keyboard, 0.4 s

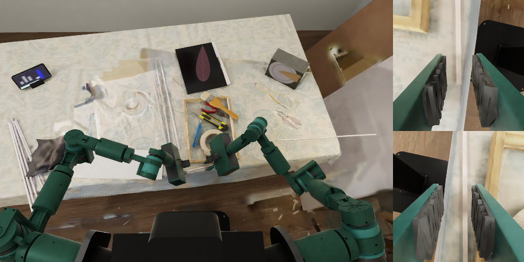R 56 1120 325, -48 87 -13, -24 1 97, 23. L -53 1123 304, 25 97 6, 25 0 -97, 22. Camera 1155, 1 92 40, 100 -1 0

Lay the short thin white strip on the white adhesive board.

R> a1 f5 w2 x2 L> f6 x1
